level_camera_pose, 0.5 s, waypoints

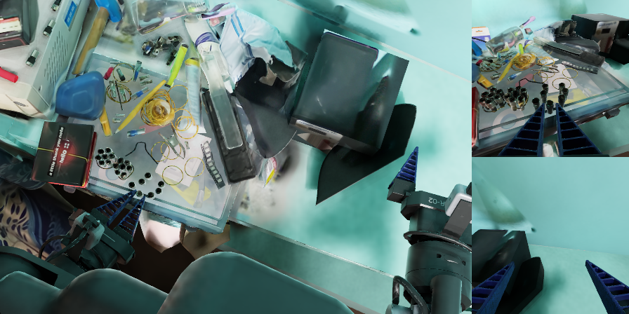R 331 891 187, 25 26 93, 96 1 -27, 103. L -171 1006 148, 57 26 78, 81 0 -59, 18. Camera 1084, 0 98 21, 100 0 0
R583723297525526593596501473103 L457752287557526578581500441018

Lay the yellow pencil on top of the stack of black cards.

L455746288558531575579499439017
